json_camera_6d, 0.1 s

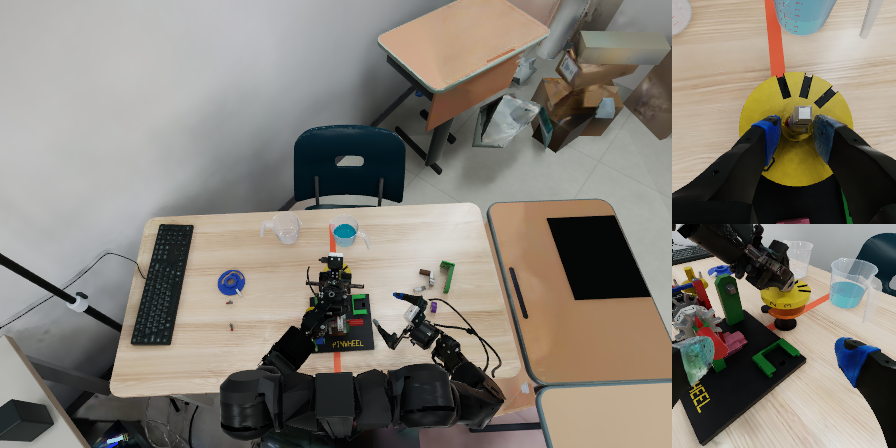R 138 236 1144, -77 -46 45, 63 -68 38, 91. L 2 151 1240, 7 -26 96, 100 5 -5, 24. Camera 1242, -2 -50 -87
{"right": {"position": [0.138, 0.236, 1.144], "rotation": [-0.129, -0.569, -0.812, 0.631, -0.679, 0.375], "gripper": 0.091}, "left": {"position": [0.002, 0.151, 1.240], "rotation": [0.038, -0.964, -0.265, 0.997, 0.055, -0.054], "gripper": 0.024}}

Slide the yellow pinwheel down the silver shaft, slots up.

{"right": {"position": [0.138, 0.236, 1.144], "rotation": [-0.130, -0.569, -0.812, 0.631, -0.679, 0.375], "gripper": 0.092}, "left": {"position": [0.003, 0.156, 1.246], "rotation": [0.047, -0.964, -0.263, 0.996, 0.064, -0.056], "gripper": 0.009}}
